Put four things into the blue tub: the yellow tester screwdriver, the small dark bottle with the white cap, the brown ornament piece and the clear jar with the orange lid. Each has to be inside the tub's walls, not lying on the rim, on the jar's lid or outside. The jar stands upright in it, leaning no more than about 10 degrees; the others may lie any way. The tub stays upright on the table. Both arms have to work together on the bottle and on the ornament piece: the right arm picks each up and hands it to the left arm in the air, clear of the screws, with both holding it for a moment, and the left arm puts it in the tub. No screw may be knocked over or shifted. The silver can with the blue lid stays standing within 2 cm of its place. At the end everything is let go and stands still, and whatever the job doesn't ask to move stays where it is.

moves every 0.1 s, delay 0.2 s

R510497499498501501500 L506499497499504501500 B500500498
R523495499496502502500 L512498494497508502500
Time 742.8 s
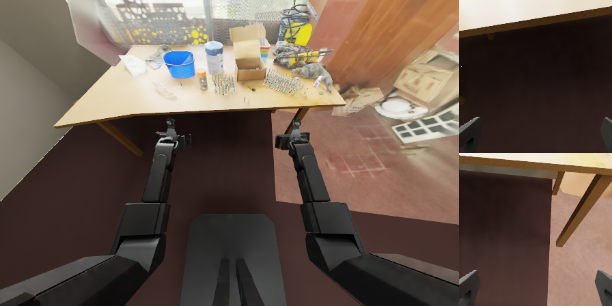C560 R575629353509552585599486498099e581606235 L437629352488553584599516504099e433606234

R536487500495503502491 L516494492497511502495
R547480502495504501491 L519494489497513503495
R541477505498504500495 L516497488497511503500
R538479505498504501494 L517499486496511502500
R537482502495503503493 L518498486495512503500
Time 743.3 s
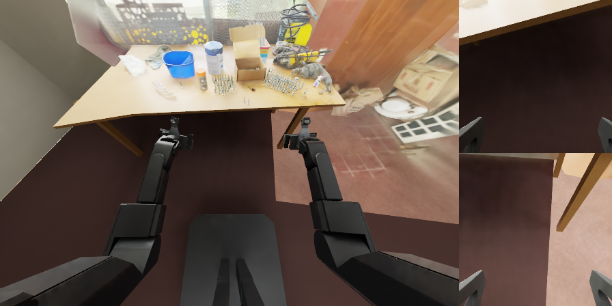C560 R585629351508562578599490498090e587604236 L444626350500556583598518488094e430605234

R543481503495504501500 L519497487496512503500
R547479504496505501493 L519496487496513503492
R543482503495504502493 L520497487496513503492
R542485501494504502500 L518496488497512503495
R544486501494504502493 L519495489497513503500
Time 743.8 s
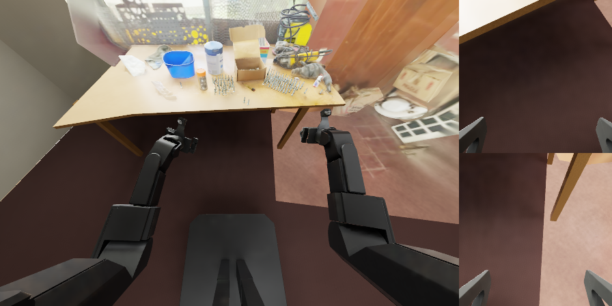C560 R602621351508571570600494495076e597599240 L454624345516562577591520465086e425603234

R545486501494504502493 L520493490497513503500
R544486501494505502500 L518492491497512503500
R545486501494505503495 L521489493497514503493
R543486501494504503495 L522487493498515503493
R538488500495505502500 L516489496499512503495
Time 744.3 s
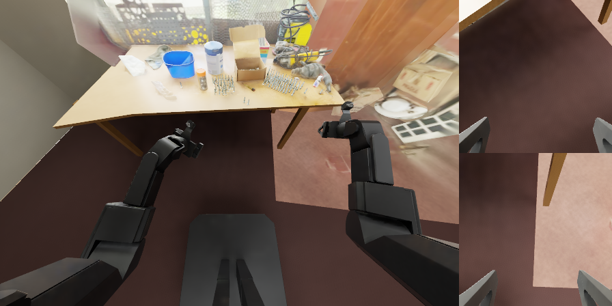C560 R617617350507579561600497492068e606594244 L463624339528568567582519446085e421601235

R532489500496505502500 L519490494498513503500
R527492500496503502500 L525490491496517504500
R520494501498502502500 L528487490496519504492
R515494501 L527486491497518504492
R507498501 L526488490497518504491
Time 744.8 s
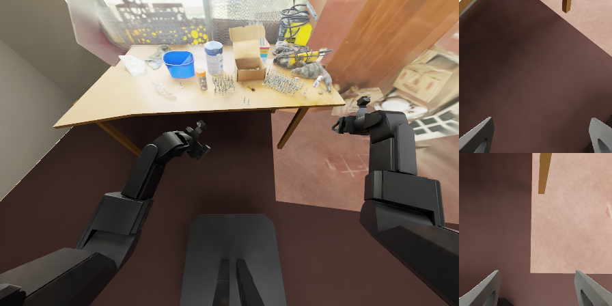C560 R630613350506585553599500489063e612588248 L475620334542574552564517425077e417598242

R505498501 L527489489496519504500
R504498501 L526490490496518505494
R503497502 L525491491496518504500
R502498501e506496499 L527494489496518504493
R502499500e506495498 L526494490496518505495
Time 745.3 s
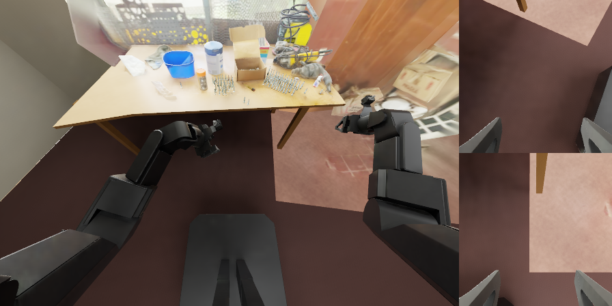C560 R632612350506585553599500488063e614587248 L490614326553580528532512406064e417593256

R503501498 L529492489495518503493e503481538
R498503499 L528493492496516503500e502478539
R497504499 L517497495498512504500
R498503499 L510500496498509504500
R498503499 L511500494497508503500e499483522
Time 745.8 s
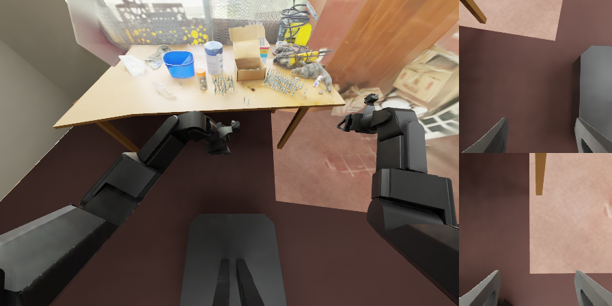C560 R633611350506585553599501487063e615586248 L503610321554584508504507400055e419586271

R499502500 L512498497498508503500e498479525
L506497499500507504500
L500501501499504503500
Re505497498 L503502497498504502495e497485514
Re505496497 L505500499499504502495e497482517
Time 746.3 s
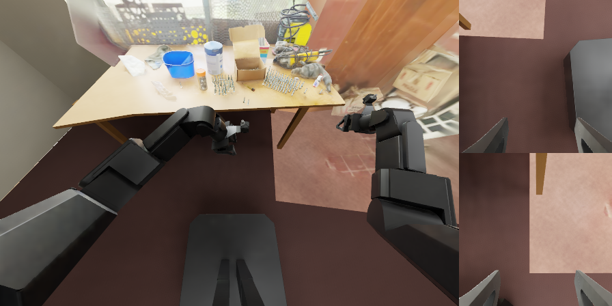C560 R631613351506585553599501488063e613586249 L505610319553585498492503400055e417581280

R502501498 L501498500500505504500
R502501498 L501500499499504503500
R501502498 L501503499500502502500
R501502498 Le499493506
R501501498 Le498493506
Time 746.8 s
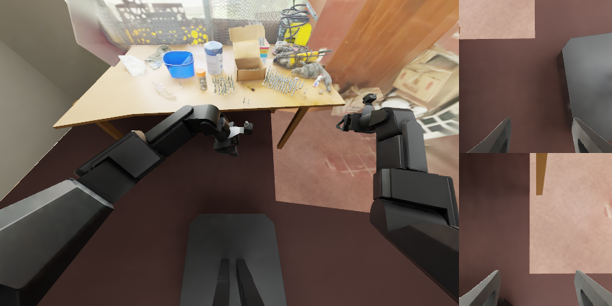C560 R630612352506585553599500488063e614586249 L507610318551586493486500401050e417576285

L498500502
L496500503
L497500502
L498500502
L498500501
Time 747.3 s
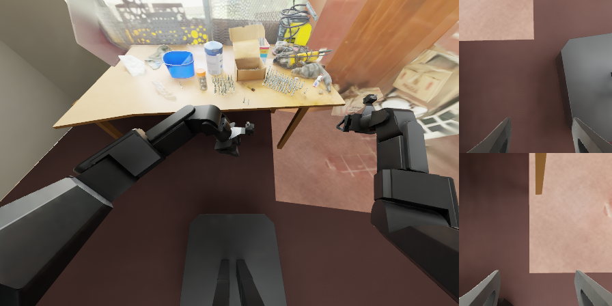C560 R631613351506585553599501488063e614585249 L508610317551586493485501401050e417575286

hold
hold
hold
hold
B505501499
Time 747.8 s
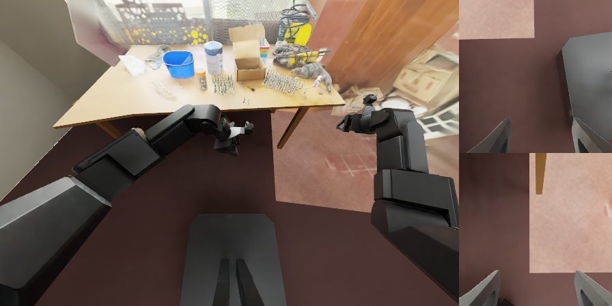C560 R631613351506585553599501488063e614585249 L508610318550586493485501401050e417575286

B510502498
B515503497
B518504497
B520504497
B521504497
B521504496
B521504496
B521505496
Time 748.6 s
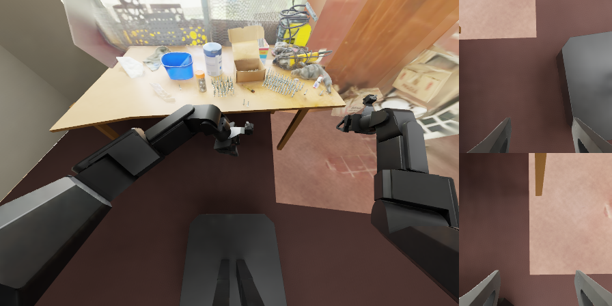C559 R628612350506585553599501488063e612584248 L505608317550586493485501401050e414573285

B520505496
B520505496
B520504496
B521504496
B521504496
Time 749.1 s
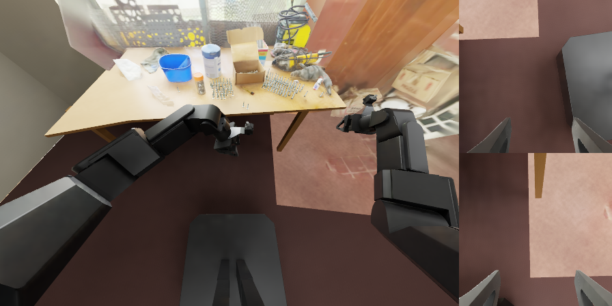C561 R638614349506585553599501487063e621586247 L515610316550586493485501401050e424575285

B521504496
B521505497
B520505497
B520505496
B520505496
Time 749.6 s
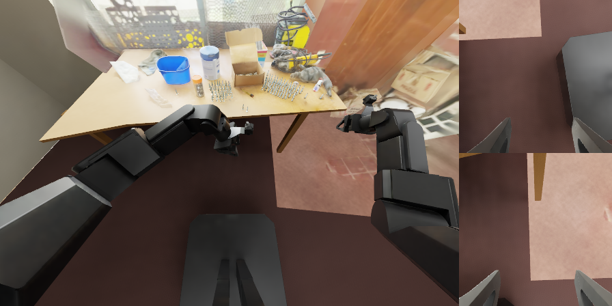C560 R631610350506585553599501487063e613583248 L507607317550586493485501401050e416572286

B520504496
B521504496
B521504496
B521505496
B521505497
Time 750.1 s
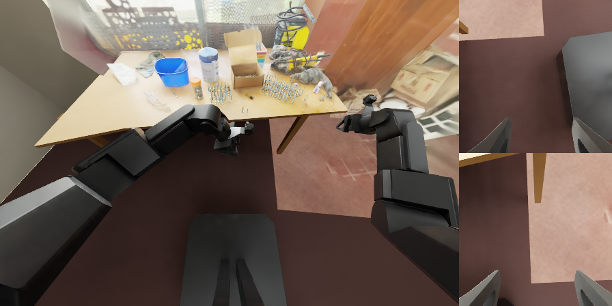C560 R631613350506585553599501488063e615585248 L508610317550586493485501401050e417575286

B521505497
B521505496
B520504496
B520504496
B520504496
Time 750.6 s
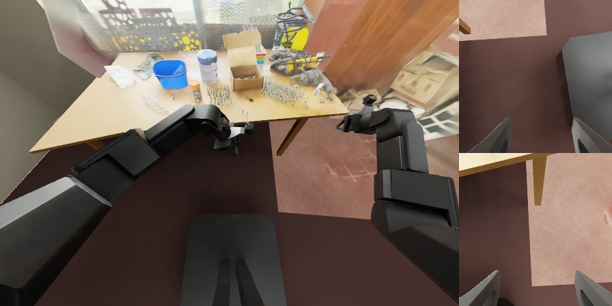C560 R633611350507585553599501487063e615584248 L509608317550586493484501401050e418573287

B520505496
B521505496
B521505496
B521505497
B521504497
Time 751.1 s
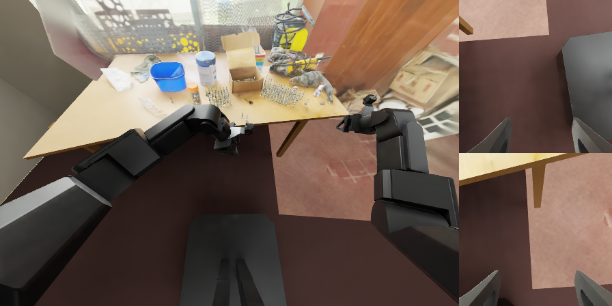C560 R635615348506585553599501488063e619587246 L512612315550586493485501401050e421577283

B520504496
B520504496
B520504496
B520505496
B521505496
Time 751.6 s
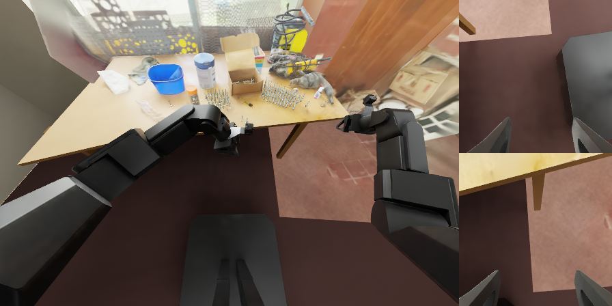C559 R632611352506585553599501488063e616584250 L509608318550586493486501401050e418573286

B521505496
B521505497
B521505497
B521504496
B520504496
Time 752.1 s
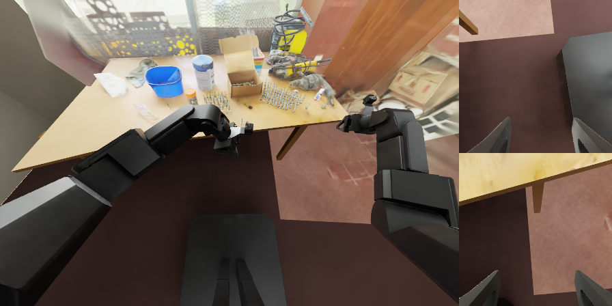C560 R631613349507585553599501487063e614586247 L508610317550586493484501401050e416575286

B520504496
B520504496
B520505496
B521505496
B521505496
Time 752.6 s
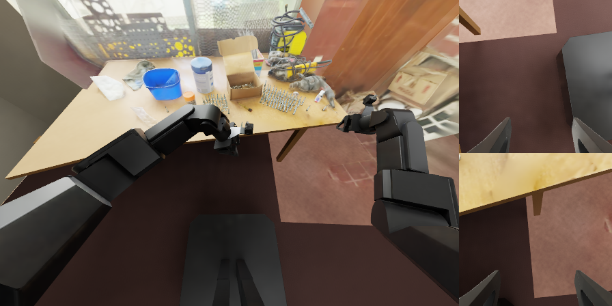C560 R631610349506585553599501487063e614582247 L508607316550586493485501401050e416572285

B521505496
B521505497
B520505497
B520504496
B520504496
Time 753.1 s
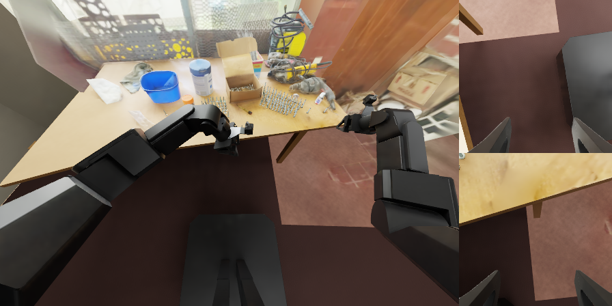C560 R630608348507585552599501487063e612581246 L506605317550586493484501401050e415570286

B520504496
B521504496
B521505496
B521505496
B521505497
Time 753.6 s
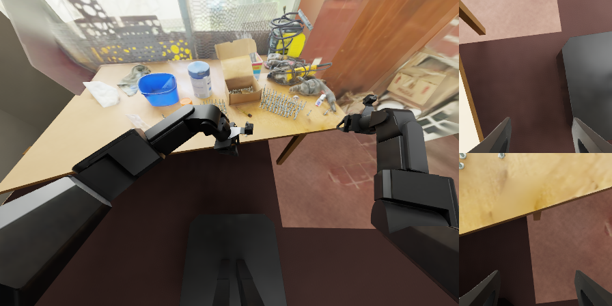C560 R630611352506585553599501487063e613583250 L506607319550586493485501401050e415572288

B521505497
B520505496
B520505496
B520504496
B520504496
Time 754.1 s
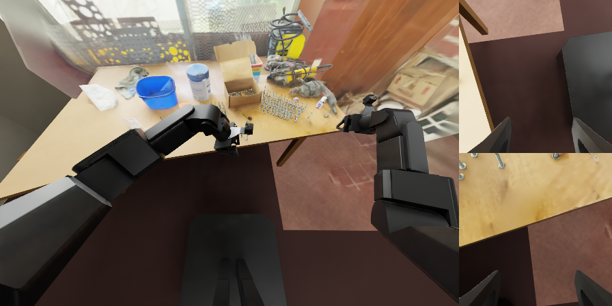C560 R632612353506585553599501488063e616584251 L509609320550586493485501401050e418574288

B521504496
B521505496
B521505496
B521505496
B520505497
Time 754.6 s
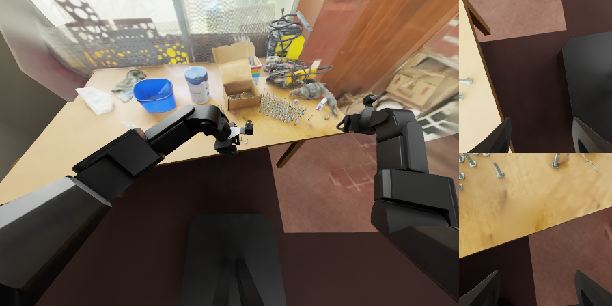C559 R635612348506585553599501487063e618585246 L512609315550586493485501401050e420574284

B520505497
B520504496
B520504496
B521504496
B521505496
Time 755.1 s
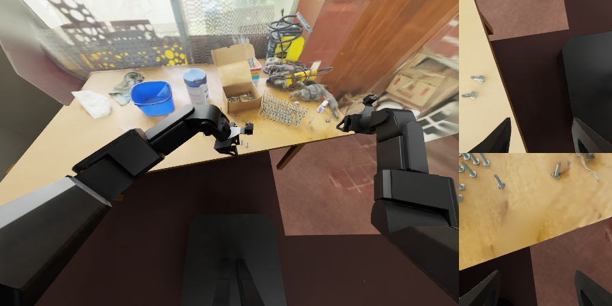C560 R632617348506585553599501487063e614590246 L508614316550586493485501401050e417579285

B521505496
B521505496
B520505497
B520505497
B520505496
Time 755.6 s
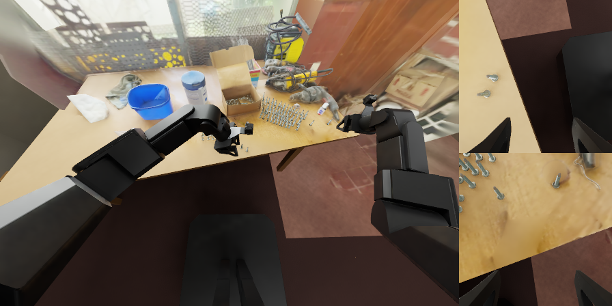C560 R630609350506585553599501488063e614582248 L507606317550586493485501401050e416571285

B520504496
B520504496
B521504496
B521505496
B521505497
